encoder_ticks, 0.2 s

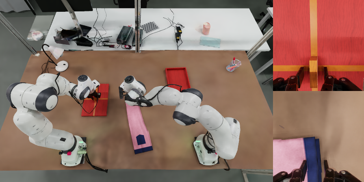R joints 63 50 -9 -83 10 133 -47, 398 69 20, 0 0 -100, 99 15 0, 38. L joints -12 11 -6 -151 6 161 -23, 400 397 37, -1 0 -100, 1 -100 0, 43. Camera -145 21 1271, 45 0 -89, -1 -100 0
2768,2621,1943,1099,2161,3557,1508,38,1916,2176,1981,328,2112,3880,1787,43

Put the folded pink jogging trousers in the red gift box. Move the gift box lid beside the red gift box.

2766,2621,1944,1101,2161,3556,1507,0,1917,2171,1980,327,2108,3878,1791,3
